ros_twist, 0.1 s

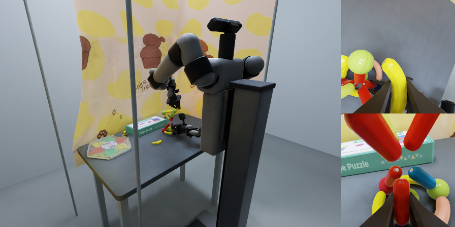R 466 -137 53, 98 10 -18, 8 -98 -16, 17. L 459 -182 197, -3 -51 -86, -84 -46 30, 17. Camera -452 658 607, 72 -60 -34, -64 -77 0

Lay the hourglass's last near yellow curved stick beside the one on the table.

right_twist: {linear: {x: 0.000, y: 0.000, z: 0.000}, angular: {x: 0.00, y: 0.00, z: 0.00}}
right_gripper: {position: 0.000}
left_twist: {linear: {x: 0.057, y: 0.215, z: 0.051}, angular: {x: 0.07, y: -0.17, z: -0.03}}
left_gripper: {position: 0.000}
